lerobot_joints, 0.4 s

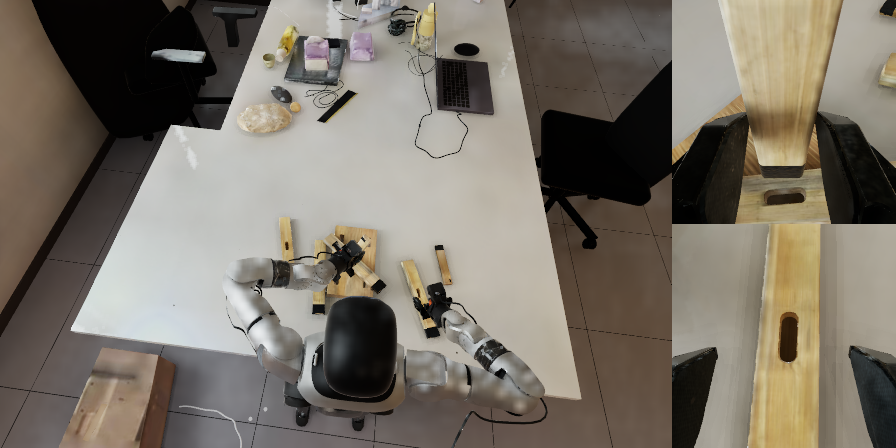R joints 16 -84 19 -32 75 17 -11, 248 -199 57, 68 28 -68, 37 -93 -1, 55. L joints -74 54 -93 -23 -82 5 35, 339 -3 132, 72 -55 -43, -66 -72 -20, 25. Camera -146 40 1057, 52 3 -86, 9 -100 3
{"right_j1.pos": 15.6, "right_j2.pos": -83.8, "right_j3.pos": 18.5, "right_j4.pos": -31.9, "right_j5.pos": 75.0, "right_j6.pos": 17.5, "right_j7.pos": -10.6, "right_grip.pos": 70, "left_j1.pos": -73.9, "left_j2.pos": 54.3, "left_j3.pos": -93.5, "left_j4.pos": -22.9, "left_j5.pos": -81.6, "left_j6.pos": 5.3, "left_j7.pos": 34.5, "left_grip.pos": 33}

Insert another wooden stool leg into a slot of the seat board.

{"right_j1.pos": 7.8, "right_j2.pos": -74.3, "right_j3.pos": 25.6, "right_j4.pos": -27.7, "right_j5.pos": 72.4, "right_j6.pos": 23.8, "right_j7.pos": -15.7, "right_grip.pos": 71, "left_j1.pos": -71.9, "left_j2.pos": 54.7, "left_j3.pos": -94.7, "left_j4.pos": -23.0, "left_j5.pos": -78.9, "left_j6.pos": 3.9, "left_j7.pos": 34.6, "left_grip.pos": 1}
